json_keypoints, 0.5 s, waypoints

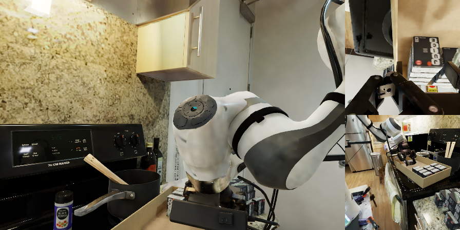R 463 1 85, 4 -68 -73, 99 10 -3, 64. Camera 330 532 325, 46 -89 0, -89 -46 5
{"arm": {"points": [457.6, 83.0, 171.8, 421.1, -3.3, 85.9, 504.6, 4.9, 83.1]}}

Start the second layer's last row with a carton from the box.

{"arm": {"points": [468.7, 82.1, 174.5, 433.9, -1.7, 85.5, 517.2, 4.8, 86.0]}}
